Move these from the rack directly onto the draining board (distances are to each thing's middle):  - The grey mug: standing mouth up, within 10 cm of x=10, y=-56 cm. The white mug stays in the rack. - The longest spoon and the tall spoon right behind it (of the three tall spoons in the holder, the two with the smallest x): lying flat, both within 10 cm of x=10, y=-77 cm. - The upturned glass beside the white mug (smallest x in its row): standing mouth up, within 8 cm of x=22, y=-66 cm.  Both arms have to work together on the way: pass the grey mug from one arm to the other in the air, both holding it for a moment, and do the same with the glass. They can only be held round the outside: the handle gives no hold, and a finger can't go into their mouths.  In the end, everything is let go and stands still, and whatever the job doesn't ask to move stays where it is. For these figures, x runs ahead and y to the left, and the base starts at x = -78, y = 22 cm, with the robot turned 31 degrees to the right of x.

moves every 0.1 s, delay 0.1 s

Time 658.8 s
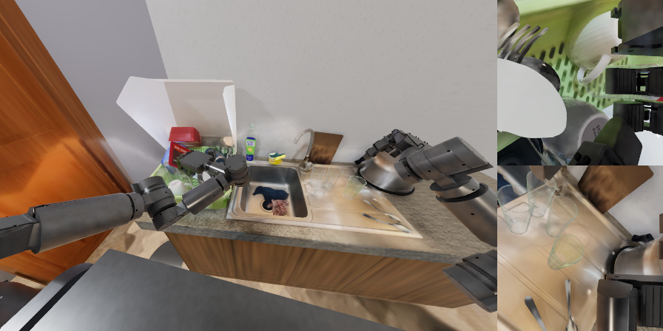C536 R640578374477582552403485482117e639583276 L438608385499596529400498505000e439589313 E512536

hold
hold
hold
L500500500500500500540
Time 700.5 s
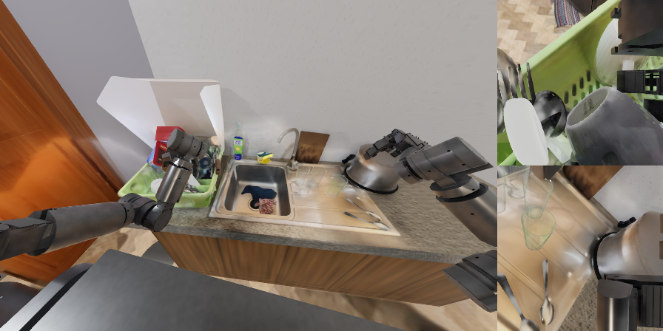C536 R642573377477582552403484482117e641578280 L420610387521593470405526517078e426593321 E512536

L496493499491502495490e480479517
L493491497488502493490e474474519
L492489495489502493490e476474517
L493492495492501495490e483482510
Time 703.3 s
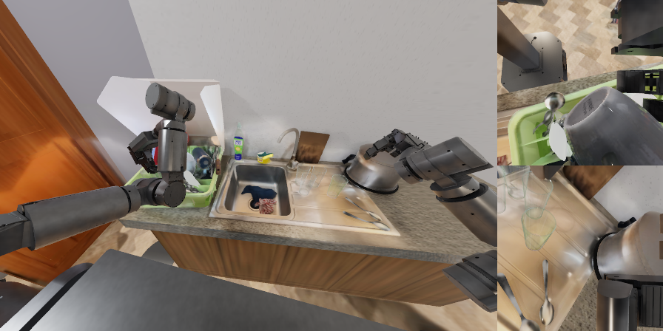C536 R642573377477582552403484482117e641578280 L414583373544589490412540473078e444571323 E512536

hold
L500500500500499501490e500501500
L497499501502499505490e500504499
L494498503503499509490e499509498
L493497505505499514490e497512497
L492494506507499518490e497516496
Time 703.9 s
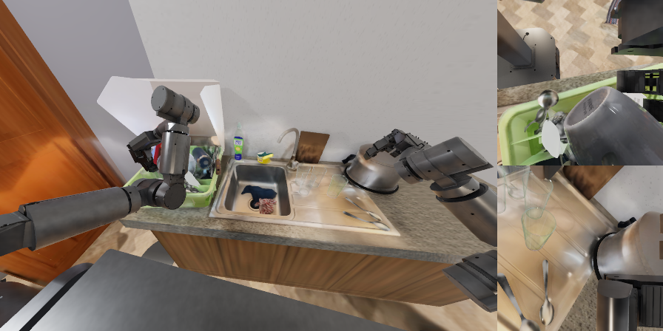C536 R642573377477582552403484482117e641578280 L413582374535593494409532473078e443573322 E512536

L493492507509500522490e496519494
L496489509510501525490e495521493
L500485510512503526460e493522492
L507482510514506528460e492525490
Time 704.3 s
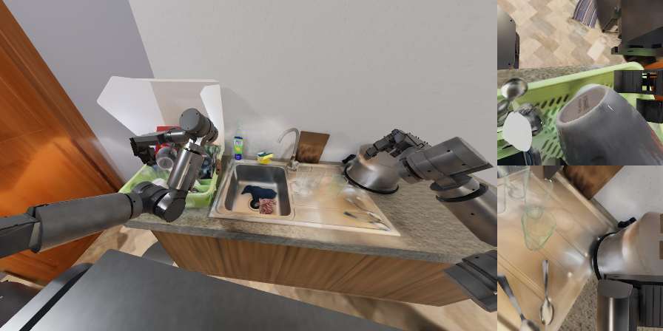C536 R642573377477582552403484482117e641578280 L411578378502600508403504477082e441582320 E512536

L516481509516509530460e490527489
L527481508517512531460e489527488
L537483505517515530490e488526487
L548485501517519529490e487525486
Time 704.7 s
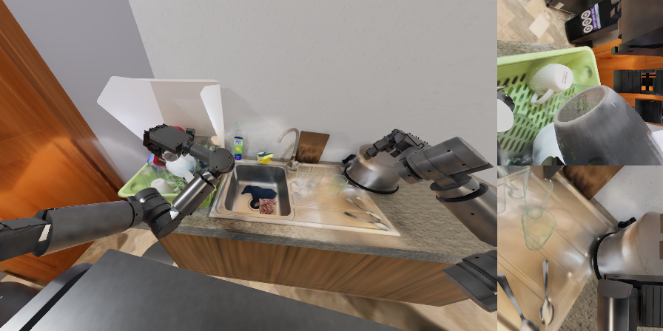C536 R642573377477582552403484482117e641578280 L420569382463585536407465488083e437593315 E512536

L557491496516521528490e486524485
L566497489516524528490e485523485
L571504481515527526490e484522485
L573511473512528523490e485520485
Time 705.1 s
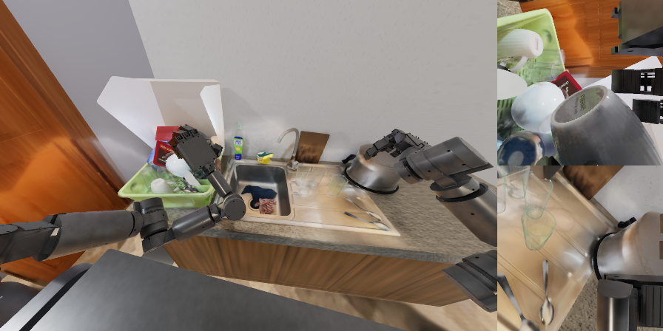C536 R642573377477582552403484482117e641578280 L446565379452553570428431503084e431603309 E512536

L571518467511527521490e486517486
L567522461510527519490e487515487
L560525457508526517490e486513489
L552526456506524514490e488511490
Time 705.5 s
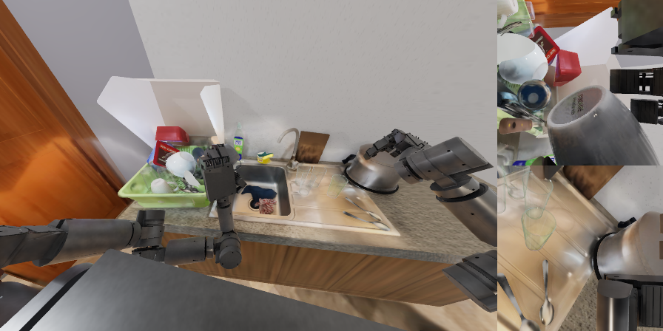C536 R642573377477582552403484482117e641578280 L476573364475528593456411515084e425610303 E512536

L541524459504520512490e490509491
L532521464503516509490e491507493
L522516473502512506490e495504495
L512509484502507504490e496502498
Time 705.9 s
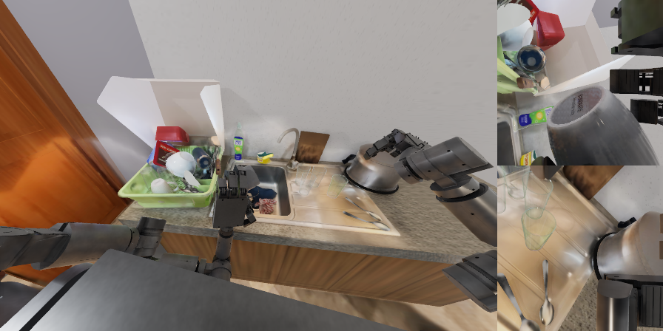C536 R642573377477582552403484482117e641578280 L492583348498520598476405519085e421614299 E512536

L504503494501503502490e498501499
hold
hold
hold
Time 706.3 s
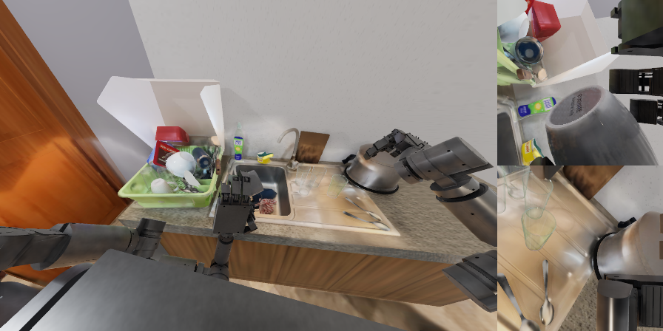C536 R642573377477582552403484482117e641578280 L495584345503520598479404520085e420615299 E512536

hold
R498500501501499500500e500501499
R490501506502496500500e500503499
R479503513503492501500e498504500
R468505518504488501500e497506499
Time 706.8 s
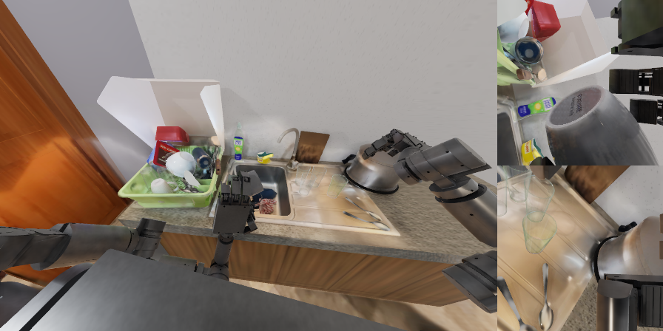C536 R640573379475581553404484478117e641579280 L495584345503519598479404520085e420615299 E512536

R458507520504484501500e496509499
R448509521505481503500e496510498
R438511519506478505500e495511498
R429512514506476506500e495513498
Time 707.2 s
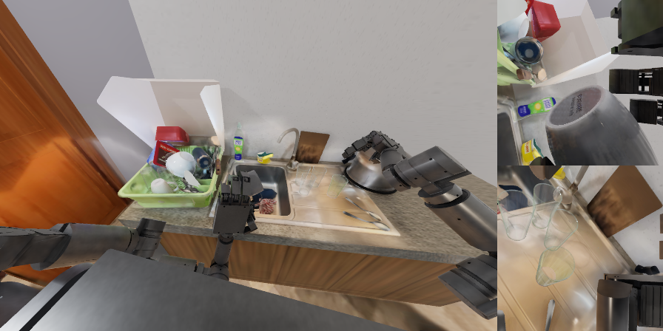C536 R619576388458575551413484453117e639583279 L495584345503519598479404520085e420615299 E512536

R421512507505474508500e494513498
R416513499504473509500e493513497
R415512490504472511500e493514497
R416511481503472512500e494514496
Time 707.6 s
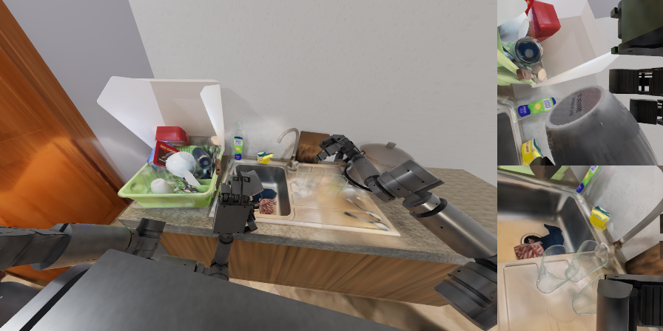C536 R584581390431564534442479422117e636588278 L495584345503519598479404520085e420615299 E512536

R419509473502473513500e493513496
R425507466501474513500e493513496
R433504461500475513500e494512496
R441501459499476513500e494511496
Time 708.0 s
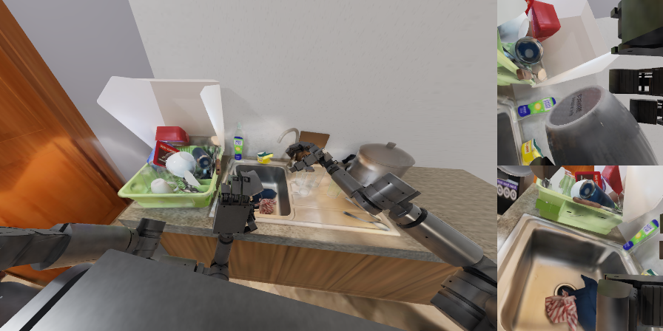C536 R550584377412547503483473405117e633594276 L495584345503519598479404520085e420615299 E512536

R451499460498479512500e494510496
R461498463498483511500e495508497
R470498468499486509500e496506497
R480498477499490506500e497505498
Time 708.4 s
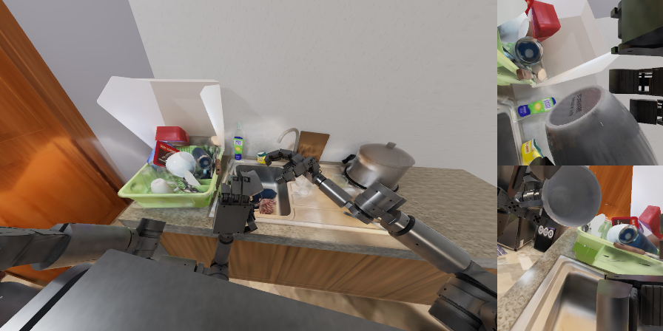C536 R530584361408530475516470406117e631598275 L495584345503519598479404520085e420615299 E512536

R489498487499494503500e498503499
R496499495e499501500
hold
hold
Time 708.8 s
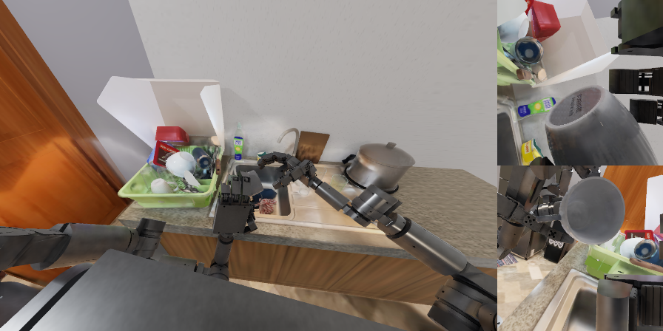C536 R525583355409526467525471408117e629599274 L495584345503519598479404520085e420615299 E512536

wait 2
R483507494e487509499
R452516481499498499500e462523497
R447515478499497499500e458523496
R473504487e478511498
